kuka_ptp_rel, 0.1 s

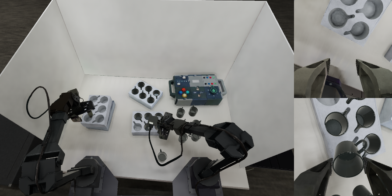R joints 36 2 53 -2 10 -37, 266 -89 109, 34 28 -90, 92 -28 26, 51. L joints 8 -17 33 -1 72 -16, 262 323 242, 1 -1 -100, 39 -92 1, 46. Camera -104 -24 1030, 53 2 -85, 0 -100 -2

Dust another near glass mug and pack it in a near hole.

R: PTP_REL {A1 -0.06, A2 0.17, A3 -0.61, A4 0.19, A5 1.58, A6 -0.23}
R: GRIP(35.6)
L: GRIP(46.2)
